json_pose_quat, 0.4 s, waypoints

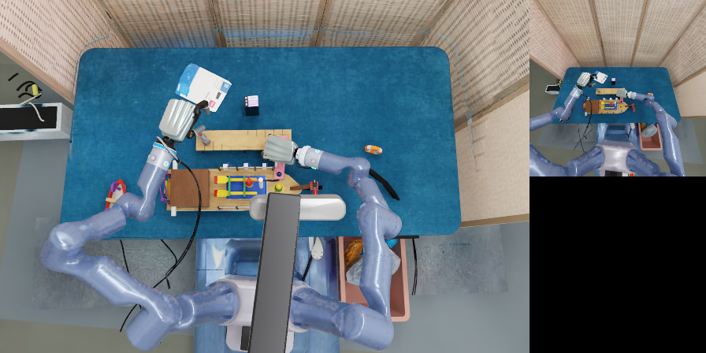R 473 -13 88, 0 3 -100, 4 100 3, 7, tips -31 89 126, -29 121 127, -28 83 92, -42 84 79, -72 98 93. L 501 197 331, 19 -65 -74, 87 -23 43, 30, tips 17 80 124, 14 133 126, 15 85 84, 29 85 71, 58 99 87. Camera 167 9 1422, 17 1 -99, 6 -100 0
{"right": {"position": [0.473, -0.013, 0.088], "rotation": [0.000, -0.020, -1.000, -0.013], "gripper": 0.007, "thumb": [-0.031, 0.089, 0.126], "index": [-0.029, 0.121, 0.127], "middle": [-0.028, 0.083, 0.092], "ring": [-0.042, 0.084, 0.079], "little": [-0.072, 0.098, 0.093]}, "left": {"position": [0.501, 0.197, 0.331], "rotation": [0.345, 0.778, 0.514, -0.107], "gripper": 0.030, "thumb": [0.017, 0.080, 0.124], "index": [0.014, 0.133, 0.126], "middle": [0.015, 0.085, 0.084], "ring": [0.029, 0.085, 0.071], "little": [0.058, 0.099, 0.087]}}

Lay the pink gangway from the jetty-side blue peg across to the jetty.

{"right": {"position": [0.472, -0.014, 0.088], "rotation": [0.001, -0.020, -1.000, -0.014], "gripper": 0.030, "index": [-0.029, 0.124, 0.129], "little": [-0.072, 0.097, 0.093]}, "left": {"rotation": [0.345, 0.779, 0.513, -0.107], "gripper": 0.034}}
